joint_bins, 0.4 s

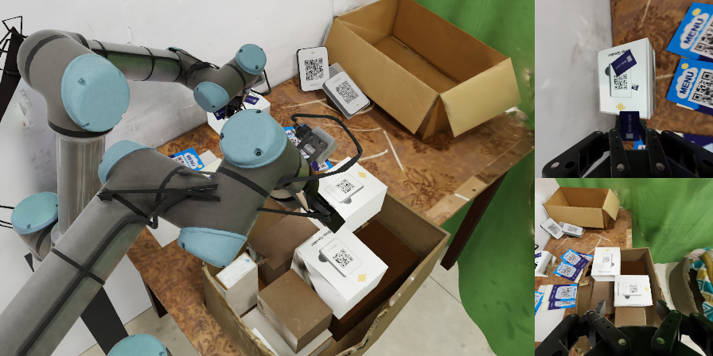R joints -71 -55 -111 -77 83 -164, 379 -269 431, 47 2 -88, 2 -100 -1, 87. L joints -80 -109 -104 -51 118 -166, 581 316 136, 0 47 -88, -5 -88 -47, 35. Camera -18 -615 1126, 41 50 -76, 77 -63 0

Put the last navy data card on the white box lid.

128 128 128 128 128 128 255 130 122 135 128 128 131 0
